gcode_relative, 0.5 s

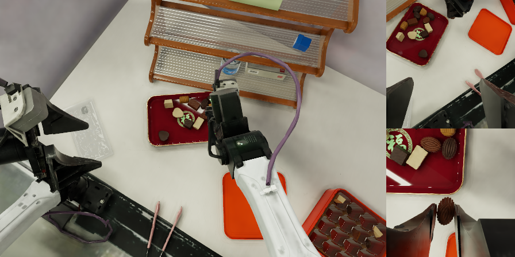R 339 24 101, 42 31 -85, 60 -80 1, 22. L 135 213 319, 70 -56 -44, -50 -83 24, 86. Camera 150 -2 761, 23 14 -96, 51 -86 0

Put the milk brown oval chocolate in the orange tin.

T1 G91 G1 X-13.9 Y-46.3 Z-1.8 A1.1 B-1.6 C-0.3 S15.9
